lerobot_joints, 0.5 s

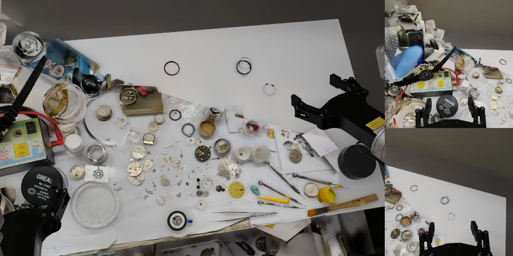R joints -7 20 -3 -124 32 61 -14, 457 -239 146, 78 10 -61, 12 -99 0, 70. L joints 6 22 2 -125 -34 60 13, 464 218 147, 81 -14 -57, -17 -99 1, 70. Camera 351 90 702, 21 -21 -96, -37 -92 12
{"right_j1.pos": -6.8, "right_j2.pos": 20.3, "right_j3.pos": -2.6, "right_j4.pos": -124.4, "right_j5.pos": 31.6, "right_j6.pos": 61.4, "right_j7.pos": -13.7, "right_grip.pos": 100, "left_j1.pos": 6.2, "left_j2.pos": 22.2, "left_j3.pos": 2.1, "left_j4.pos": -125.3, "left_j5.pos": -33.9, "left_j6.pos": 60.5, "left_j7.pos": 13.1, "left_grip.pos": 100}

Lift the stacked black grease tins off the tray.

{"right_j1.pos": -11.8, "right_j2.pos": 33.5, "right_j3.pos": 1.9, "right_j4.pos": -124.6, "right_j5.pos": 35.3, "right_j6.pos": 62.5, "right_j7.pos": -1.7, "right_grip.pos": 100, "left_j1.pos": 6.2, "left_j2.pos": 22.2, "left_j3.pos": 2.1, "left_j4.pos": -125.3, "left_j5.pos": -33.9, "left_j6.pos": 60.5, "left_j7.pos": 13.1, "left_grip.pos": 100}
